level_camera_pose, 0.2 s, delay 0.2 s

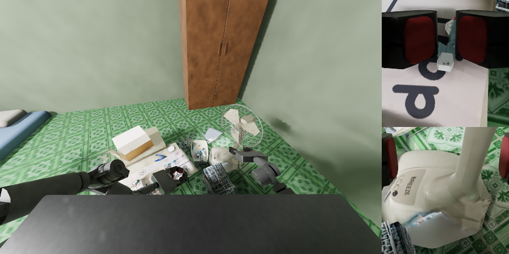R 420 842 559, 2 68 73, 100 -2 -1, 106. L -73 972 408, 61 57 56, 68 0 -74, 3. Base. Camera 995, -1 70 71, 100 1 0
R605710390502568573600498499106 L482743352561557556568500426003 B500500500

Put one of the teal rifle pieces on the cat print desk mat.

L483743351562557555567499425016
